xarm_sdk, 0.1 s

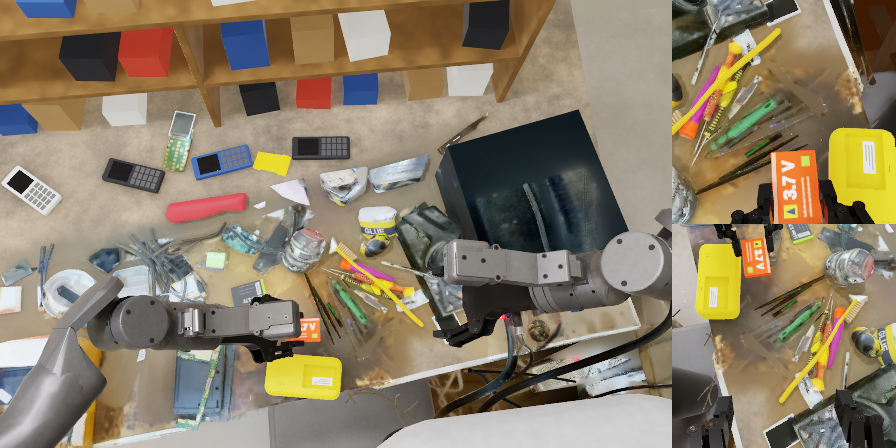R 256 -66 190, 9 64 -76, 99 -14 0, 72. L 257 128 89, 0 -69 -72, -100 5 -5, 32. Camera 132 83 931, 31 -3 -95, -11 -99 0
right.set_servo_cartesian([256.3, -65.6, 189.6, -179.7, -40.1, 81.5])
right.set_gripper_position(842)
left.set_servo_cartesian([257.1, 127.8, 89.2, -176.0, -43.5, -95.5])
left.set_gripper_position(377)

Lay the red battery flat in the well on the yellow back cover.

right.set_servo_cartesian([256.3, -65.4, 189.6, -179.6, -40.1, 81.5])
right.set_gripper_position(850)
left.set_servo_cartesian([194.9, 127.2, 93.4, -180.3, -44.3, -100.0])
left.set_gripper_position(309)
